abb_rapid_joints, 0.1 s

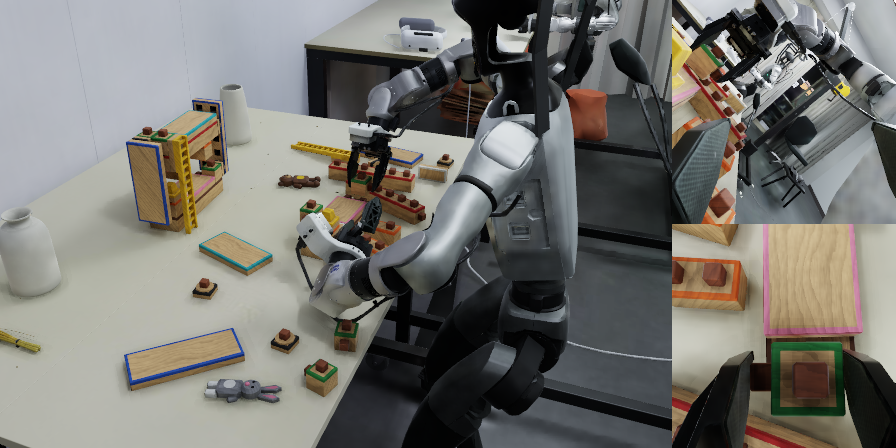R joints -86 -72 89 1 55 11 47, 282 -100 72, 5 63 -78, 100 -8 0, 42. L joints -36 62 -55 15 -97 14 -81, 221 85 115, 6 -95 29, -61 20 77, 75. Camera -87 1000 638, 31 -81 -49, -93 -36 0
T_ROB_R: MoveAbsJ [-86.0,-72.1,89.0,1.0,55.4,11.2,46.8], vmax, fine, tool0;
T_ROB_R: g_MoveTo 42.2;
T_ROB_L: MoveAbsJ [-36.5,62.3,-54.5,15.4,-97.1,14.0,-81.0], vmax, fine, tool0;
T_ROB_L: g_MoveTo 75.5;

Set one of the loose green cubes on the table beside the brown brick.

T_ROB_R: MoveAbsJ [-88.4,-70.9,87.1,6.5,61.8,18.9,43.8], vmax, fine, tool0;
T_ROB_R: g_MoveTo 0.0;
T_ROB_L: g_MoveTo 75.2;
